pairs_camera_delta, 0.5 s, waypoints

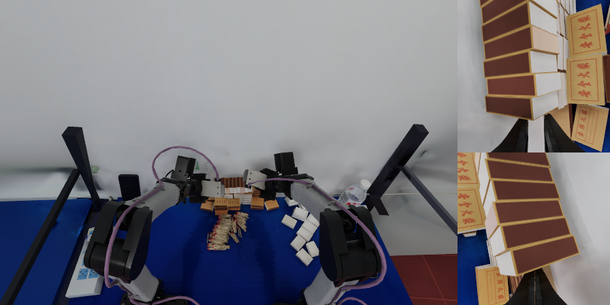R 100 124 888, -50 14 85, 20 -94 27, 0. L -68 137 887, 50 15 85, -1 98 -17, 12. Camera 865, 2 -67 -74

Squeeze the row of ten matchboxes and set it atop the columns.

R: position x=-21 y=-2 z=-9 rotation rx=+2.0 ry=-8.3 rz=-1.3 | L: position x=+25 y=-18 z=-3 rotation rx=+4.0 ry=+5.9 rz=+0.4 grip=+1
